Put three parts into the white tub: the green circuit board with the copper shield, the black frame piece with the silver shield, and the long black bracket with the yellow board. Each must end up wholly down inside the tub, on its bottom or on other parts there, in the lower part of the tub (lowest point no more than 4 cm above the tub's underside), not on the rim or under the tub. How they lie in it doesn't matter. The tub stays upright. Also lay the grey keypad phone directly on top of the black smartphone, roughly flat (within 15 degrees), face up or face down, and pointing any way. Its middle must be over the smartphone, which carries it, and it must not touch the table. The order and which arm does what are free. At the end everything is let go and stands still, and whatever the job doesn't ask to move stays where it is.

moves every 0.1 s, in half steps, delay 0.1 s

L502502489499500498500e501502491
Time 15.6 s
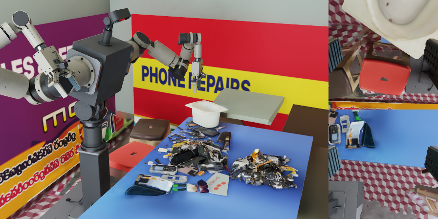C520 R418604574554582483467502406077e327575568 L548668783500600501464501407076e530632823

L509510460499502492500e503510469
L514516422499504485500e504518441
L514516388494506479500e502520418
L511508364490508474500e497522405
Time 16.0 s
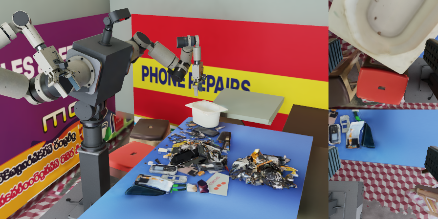C520 R418604574554582483467502406077e327575568 L551670771509600500462503407076e530634814

L502498350487508471500e491518397
L491484350483510470500e485514401
L482474360481512473500e482508411
L480472388484510480500e482504430
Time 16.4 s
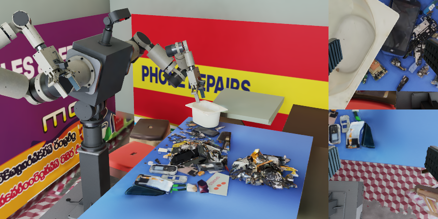C520 R418605574554582483467502406077e327575568 L552669742529595490458503409076e529638795

L484480435489506489500e489502459
L492492478496502495500e495500487
hold
hold
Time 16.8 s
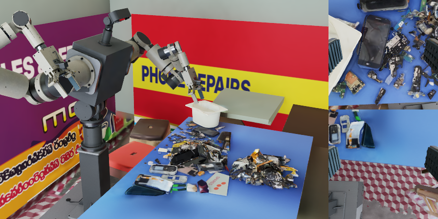C520 R418605574554582483467502406077e327575568 L549665727538591480454500411076e526639785

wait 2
L491518493502502506500e495508493
L466566477511504517500e478526476
L432614461520510531500e458546456
L403638457523514538500e444554446
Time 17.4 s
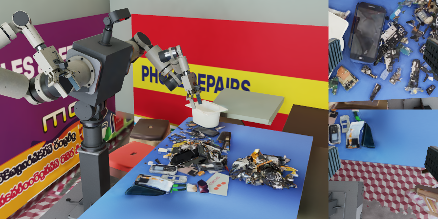C520 R418605574554582483467502406077e327575568 L543675723528595485452501413076e523642782

L385638462524514540500e437554445
L393612471521512533500e442542453
L428568484512508521500e462524472
L473522495503504509500e486510492
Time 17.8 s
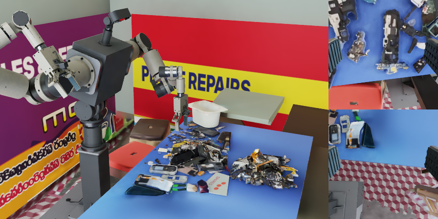C520 R418605574554582483467502406077e327575568 L522701716502600499444500417076e511652772

L493504498
hold
hold
hold
L500504500500500500460
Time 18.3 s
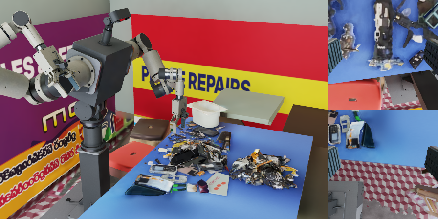C520 R418605574554582483467502406077e327575568 L520703716499600500443500418076e510653771

L500506500500500500460
L501506502500500500463
L501508502500500500481
L500508500500500500495
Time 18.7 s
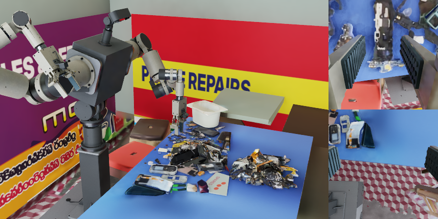C520 R418605574554582483467502406077e327575568 L520704716499600500443499418034e509653771

L500508500e485510495
L500510500e483514496
L497514499
L500512500
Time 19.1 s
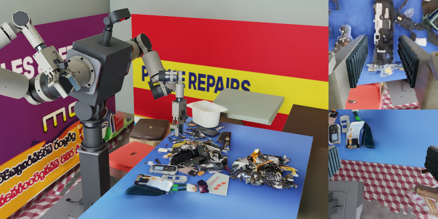C520 R418605574554582483467502406077e327575568 L520706715500600500443499418031e508655771

L501508502
L501506502
L500506500
L500502500500500500478
